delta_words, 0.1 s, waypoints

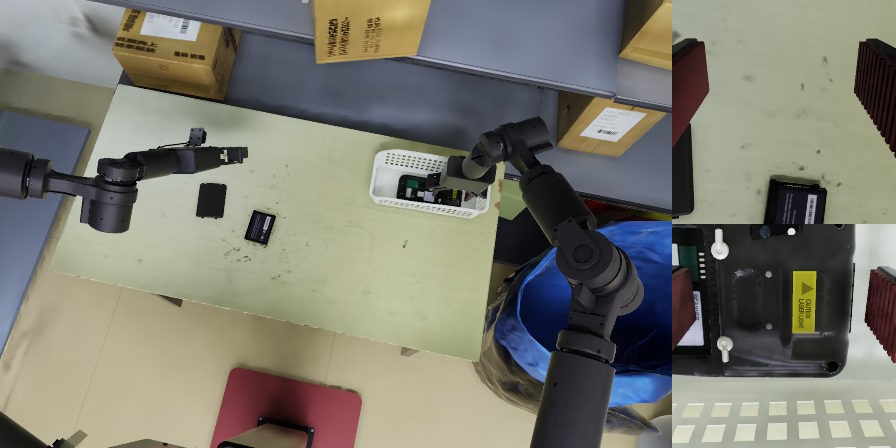R 274 1210 455, 2 99 14, 98 1 -18, 69. L -224 1057 490, 29 84 46, 96 -26 -12, 61. Camera 1238, 0 95 30, 100 0 0

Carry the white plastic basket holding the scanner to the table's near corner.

R left 3 up 24 away 1 tipaway 0 open 2 L left 1 open 1
